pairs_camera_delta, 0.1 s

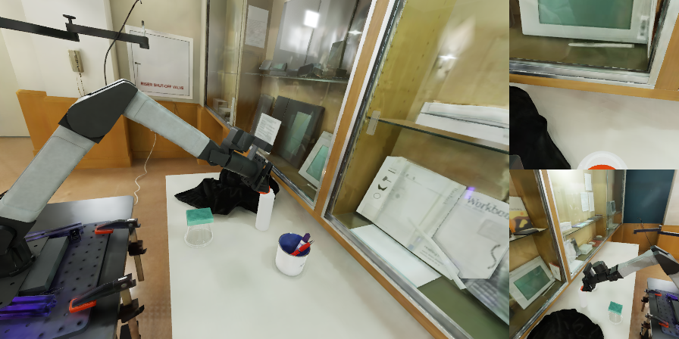R 28 64 708, 69 30 66, 53 41 -74, 39. Camera 527, 13 -90 -41

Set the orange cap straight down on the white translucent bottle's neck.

position x=+12 y=-12 z=+3 rotation rx=+1.4 ry=+1.8 rz=-1.4 grip=-5
